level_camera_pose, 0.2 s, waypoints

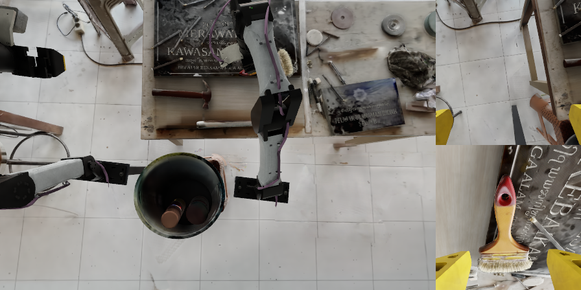R 145 692 387, 25 96 10, -28 -2 96, 60. L -420 500 267, 7 89 45, 99 -2 -12, 94. Camera 817, 4 99 11, 100 -4 0
R536673347525596510472498596060 L395625317507589545599498488094

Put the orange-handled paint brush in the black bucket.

R538675346527596507472501596060 L395625317507589545599499486094
